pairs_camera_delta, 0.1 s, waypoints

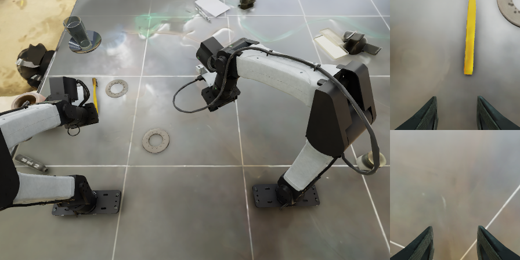R 70 -83 703, -9 35 93, 85 -46 25, 45. L -388 -47 765, -17 -1 98, 95 -25 17, 42. Camera 708, 0 -46 -89

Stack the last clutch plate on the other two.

R: position x=+63 y=-21 z=-16 rotation rx=+3.9 ry=+2.9 rz=+8.6 grip=+1 | L: position x=+11 y=-59 z=-10 rotation rx=-3.0 ry=+4.7 rz=+3.8 grip=+1
